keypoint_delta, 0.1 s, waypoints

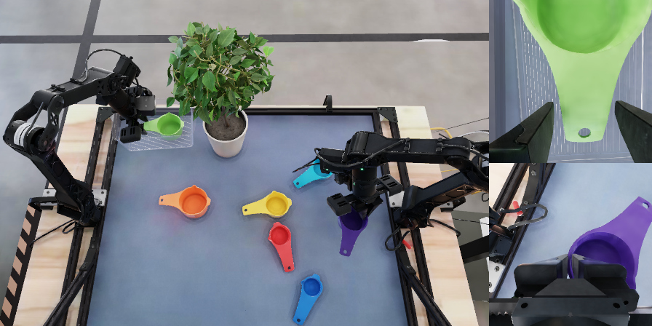R 327 921 269, 20 86 -47, -93 2 -36, 4. L -308 972 572, 25 97 1, 7 -1 -100, 43. Camera 1027, 1 91 42, 100 -1 0

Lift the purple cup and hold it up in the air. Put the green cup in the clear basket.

R500500500496500498504500502 L500499501501500494501500503
